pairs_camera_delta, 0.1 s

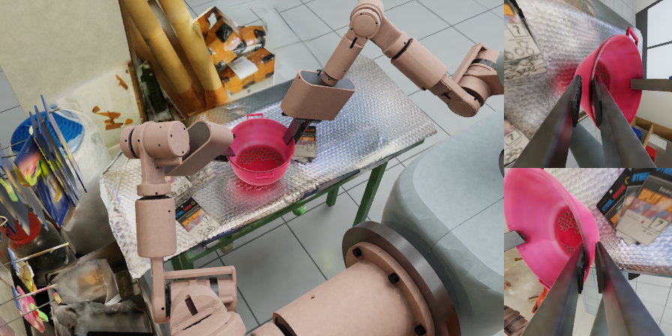R 94 -71 1116, -40 65 64, 86 1 52, 11. L -60 -32 1084, 44 4 90, 75 -57 -34, 13. Camera 959, 0 -60 -80

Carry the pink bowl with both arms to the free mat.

R: position x=+10 y=-6 z=+3 rotation rx=-0.1 ry=-0.1 rz=+0.3 grip=-6 | L: position x=+10 y=-7 z=+2 rotation rx=+0.0 ry=-0.1 rz=+0.1 grip=-5
